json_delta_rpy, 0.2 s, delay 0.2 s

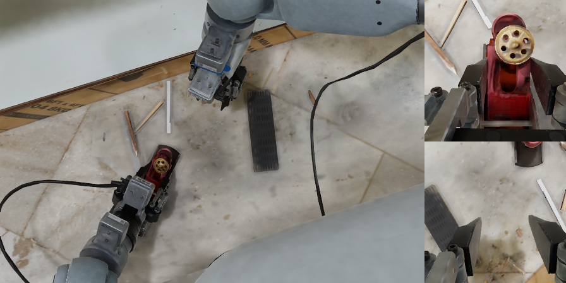R 347 -22 136, -28 23 -93, 66 75 -1, 45. L 270 107 45, 57 -53 -63, -68 -74 0, 37. Camera 115 49 1191, 15 -5 -99, -30 -95 0

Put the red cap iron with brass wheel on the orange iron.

{"right": {"grip": 0.45}, "left": {"position": {"x": -2.8, "y": 3.4, "z": -1.7}, "grip": 0.00}}
